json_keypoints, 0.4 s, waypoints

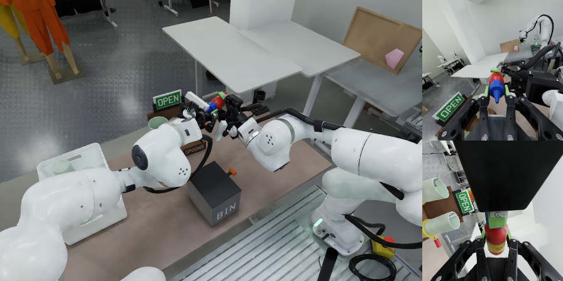R 476 -119 381, 97 9 22, -19 -27 94, 47. L 436 -54 390, 40 -90 -17, -91 -37 -21, 36. Camera -182 337 982, 59 -38 -72, -54 -84 1
{"right": {"points": [359.4, -129.7, 354.3, 482.3, -110.4, 349.5, 469.4, -128.5, 412.6]}, "left": {"points": [387.3, 53.7, 410.1, 410.4, -64.5, 384.4, 460.9, -44.1, 396.1]}}

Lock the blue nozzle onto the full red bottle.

{"right": {"points": [358.0, -127.7, 354.8, 477.0, -113.3, 369.0, 471.9, -120.5, 394.3]}, "left": {"points": [387.6, 52.9, 410.2, 427.1, -58.2, 385.9, 444.3, -52.1, 394.1]}}
